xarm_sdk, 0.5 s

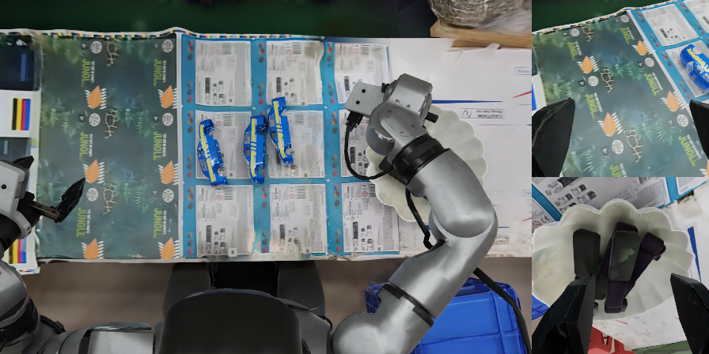R 316 -265 129, -1 -29 -96, 89 -44 12, 53. L 228 279 198, 73 -33 -60, -37 -93 6, 80. Camera 143 3 872, 12 -5 -99, 0 -100 5
right.set_servo_cartesian([315.5, -265.4, 128.8, 172.7, 15.1, 61.9])
right.set_gripper_position(563)
left.set_servo_cartesian([227.6, 278.7, 197.7, 174.2, -52.6, -17.0])
left.set_gripper_position(850)

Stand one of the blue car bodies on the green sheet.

right.set_servo_cartesian([313.6, -264.2, 128.8, 172.8, 15.8, 63.1])
right.set_gripper_position(571)
left.set_servo_cartesian([227.6, 278.6, 197.9, 174.2, -52.6, -17.1])
